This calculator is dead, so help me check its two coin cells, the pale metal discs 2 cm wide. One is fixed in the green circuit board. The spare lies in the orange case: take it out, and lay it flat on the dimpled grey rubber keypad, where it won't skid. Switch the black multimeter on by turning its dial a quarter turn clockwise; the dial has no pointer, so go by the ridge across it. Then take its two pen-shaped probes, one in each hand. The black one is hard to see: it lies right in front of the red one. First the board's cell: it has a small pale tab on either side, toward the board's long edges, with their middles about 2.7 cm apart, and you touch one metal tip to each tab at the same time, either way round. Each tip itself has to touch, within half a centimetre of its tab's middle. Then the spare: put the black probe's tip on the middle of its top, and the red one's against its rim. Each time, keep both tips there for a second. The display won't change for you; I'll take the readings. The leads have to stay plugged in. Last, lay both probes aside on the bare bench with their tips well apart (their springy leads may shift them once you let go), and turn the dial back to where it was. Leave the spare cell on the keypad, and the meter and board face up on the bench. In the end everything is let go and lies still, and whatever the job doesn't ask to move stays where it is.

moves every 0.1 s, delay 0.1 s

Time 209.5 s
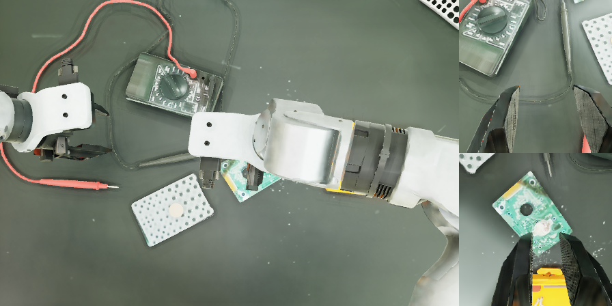C580 R505661276488599509511492599020e546604259 L461664286562578507514498401043e422612240

R518488493502507514500 L525495522499498506500
R522487494502508515500 L524494525499497507500
R522488496502508514500 L526494523499498505500
R519487495502507514500 L520498521499497505500e522505520
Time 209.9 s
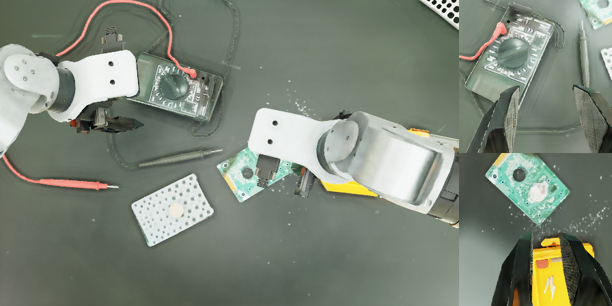C580 R517659275477596513526493596020e562603249 L471663293556582507516498401043e429612249

R518488497503506514500 L517500519500498504500
R522487499504507512500 L519497520501499503500
R508490500503503509500 L511496514
R506491500503502507500 L509499509
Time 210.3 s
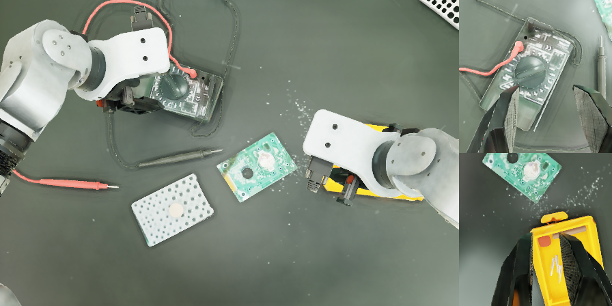C580 R526656273467593518537495593020e571601237 L476664299551586507519497402043e436614254

R507492500502502507500 L507503506
R511492500502504507500 L509504505
R507493501503503506500 L508504504
R505494502503502505500 L507504503
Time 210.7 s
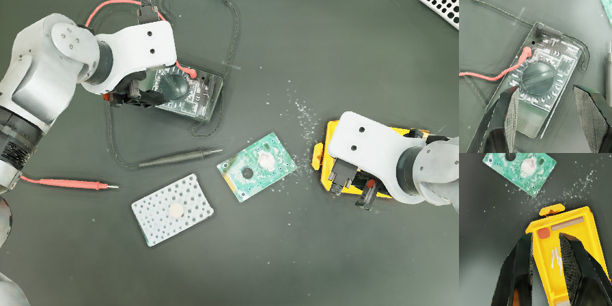C580 R530655272462590520541497591020e573599232 L478665301551586508520497402043e438615256

R504494502502502504500 L507503502
R504495501501502504500 L507503502
R505495501501502504500 L507503502
R505496500501502504500 L507503502
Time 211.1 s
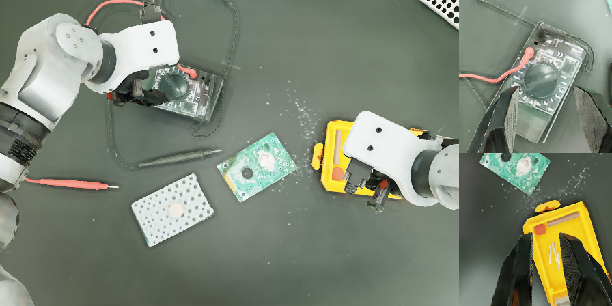C580 R533654272459588523544497590020e574598229 L478666301551586508521497402043e439616256

R504496500501502503500 L506502501
R503497500 L506501501
L506500500
L506500500
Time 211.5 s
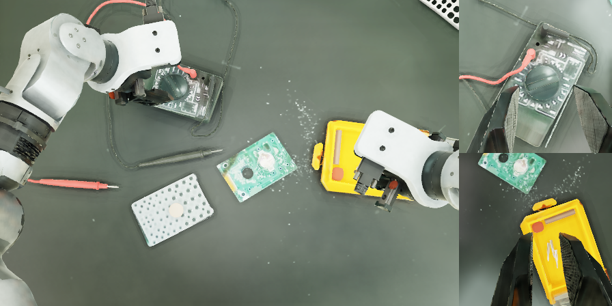C580 R534653272458587525545497589020e574597227 L479667302551586508521497402043e440616257

L506499500
L505499500
L504499500
R498498501 L503499500
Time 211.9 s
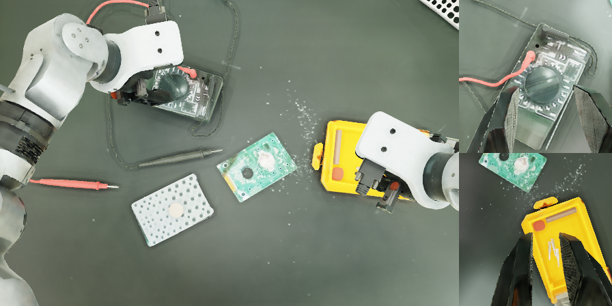C580 R534653272458587524546497589020e574597226 L479667302551586508520497402043e441616257

R499498501 L502499500
L502499500
hold
hold
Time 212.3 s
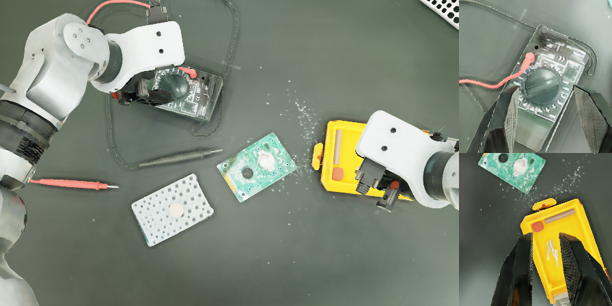C580 R534652272457587525545497589020e574597226 L480667302551586508519498402043e441617257

hold
L500506501
L499511501500501499500
L498513502500501499500
L497511502
L498510501
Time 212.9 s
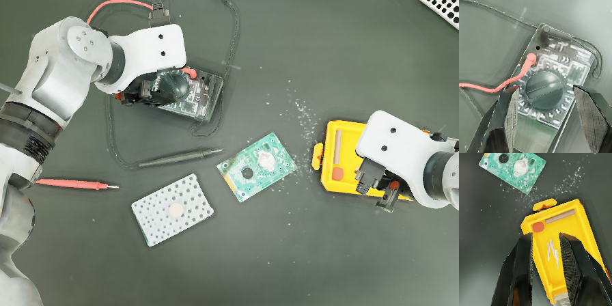C580 R534652272457587525545497589020e574597226 L480670303552585508518498402043e442618257

L499510500
L499509500
L499508500
L498508500
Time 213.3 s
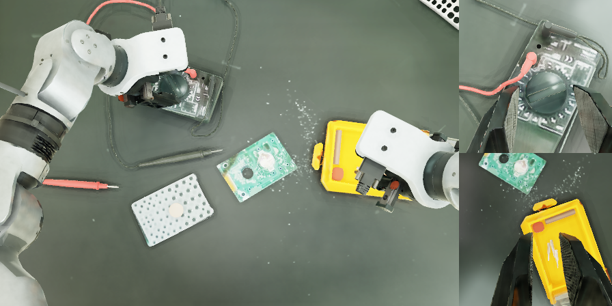C580 R534652272457587525546497589020e574597226 L480673303553585508518498402043e443620257

L498507499
L497505499
L497503499
L497503499
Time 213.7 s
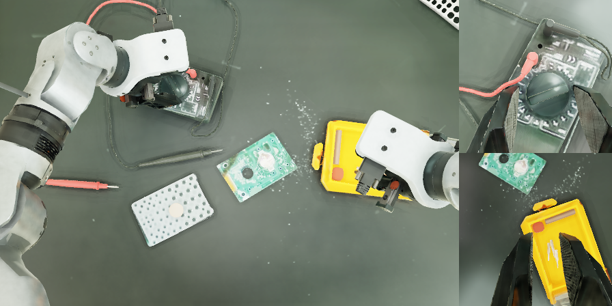C580 R534652272457587525545497589020e574597226 L481674303553584508518498402043e444620257

L497503499
L497503499
L498503499
L498503498
L498503499
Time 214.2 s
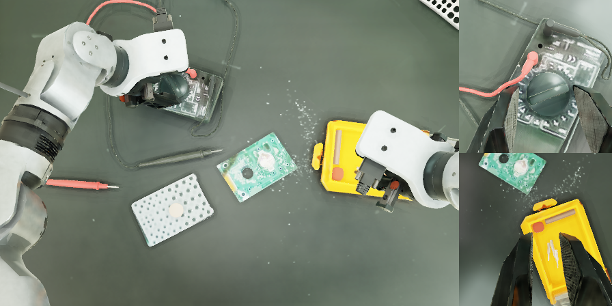C580 R534652272457587525545497589020e574597226 L481674303553584508517498402043e444620257

L498501499
L498500499
L497499498
L496499498
L495500498
L496501499
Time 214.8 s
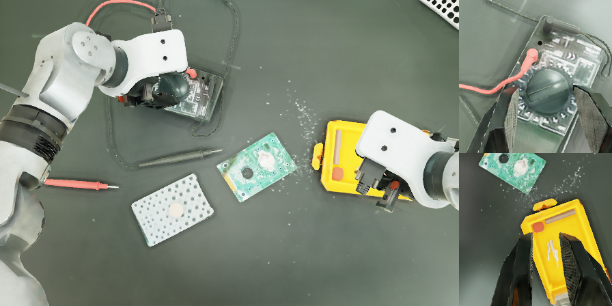C580 R534652272457587525546497589020e574597226 L480674303552585508518498402043e444620257

L498502499
L498503499
L499503499
L499503499
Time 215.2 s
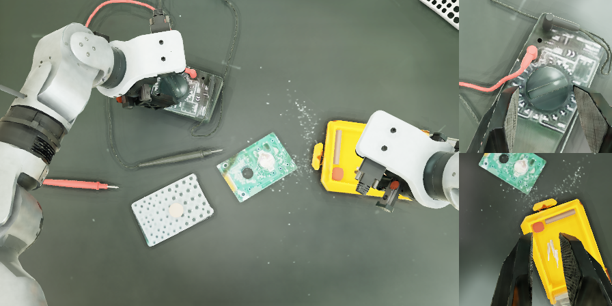C580 R534652272457587525545497589020e574597226 L479674302552585508518499402043e443620257

L499503499499500499480
L499503499499500500480
L499503498499500500488
L499503498499500500490
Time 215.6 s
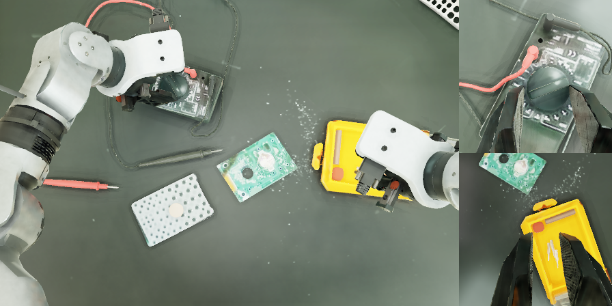C580 R534652272457587525545497589020e574597226 L479674303553585508517499401035e443620257

L499503498499500500490
L499503498499499500490
L499503498
L499503498
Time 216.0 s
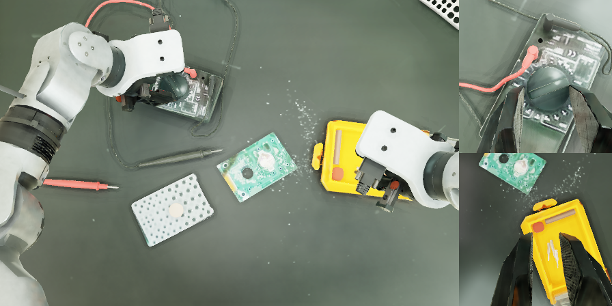C580 R534652272457587525545497589020e574597226 L479674303553584508517499401035e443620257

L499502498
L499502498
L499503498
L499503498
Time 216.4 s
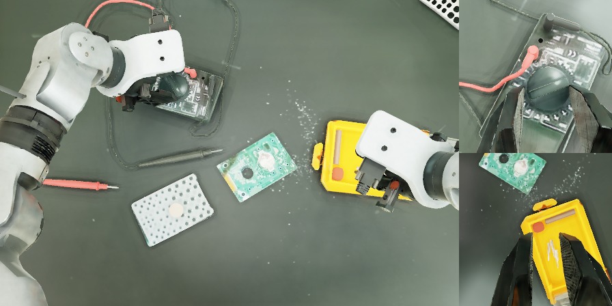C580 R534652272457587525545497589020e574597226 L479674303553584509517499402035e443620257

L499502498
L499503498
L499503498499491500490
L499502499499483500490
L499502499499477500490
L499503499499476500490
L499502499499475500490
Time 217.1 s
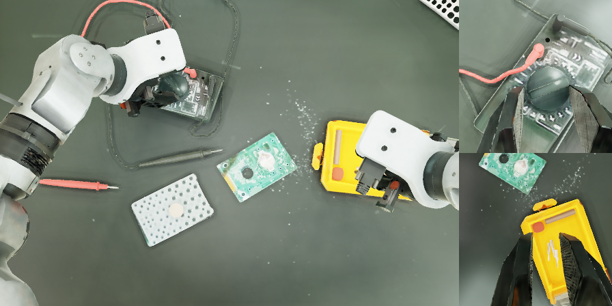C580 R534652272457587525545497589020e574597226 L480674303551584518535499406035e439620255

L499502500499475500490
L499502500499475500490
L499502499498475500490
L499502499498475500490
